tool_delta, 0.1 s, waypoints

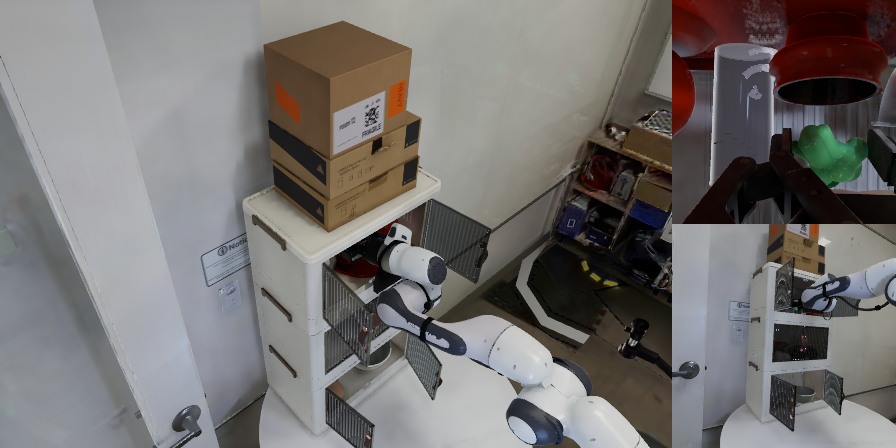R 37 1031 1153, -62 32 72, -76 0 -65, 58. Camera 1664, 0 64 77, 100 0 0

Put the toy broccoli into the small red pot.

R500500499500501500460
